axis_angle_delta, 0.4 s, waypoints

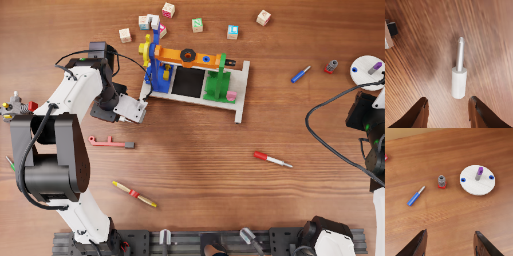R 298 -345 237, 75 -24 -61, -30 -95 0, 40. L 354 252 35, 2 0 -100, -95 32 -2, 36. Camera 37 35 886, 30 0 -95, -1 -100 -1

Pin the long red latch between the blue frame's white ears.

right position: 0.0 0.0 0.0; gripper: 3.9
left position: -0.9 0.1 -1.7; rotation: 0.41 0.82 0.39 1.3; gripper: 3.7
